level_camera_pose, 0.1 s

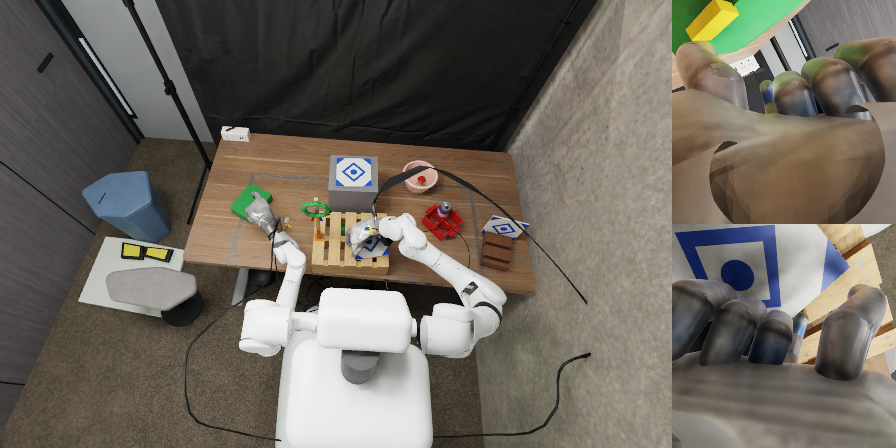R 75 1266 578, -18 87 -45, 17 -42 -89, 50, tips -51 -140 220, -55 -210 221, -19 -163 136, 2 -167 131, 22 -172 125. L -314 1279 791, -38 74 56, -65 -64 41, 56, tips -47 131 216, -49 207 218, -11 152 137, 10 155 132, 31 158 127. Camera 1379, 0 88 48, 100 -1 0
R519816394482587455517458411050t500500500i500500500m500500500r500500500l500500500 L421820448462574556435436541056t500500500i500500500m500500500r500500500l500500500

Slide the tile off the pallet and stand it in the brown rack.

R526817396482587455516457411050 L421820448462574556435436541058i500499500
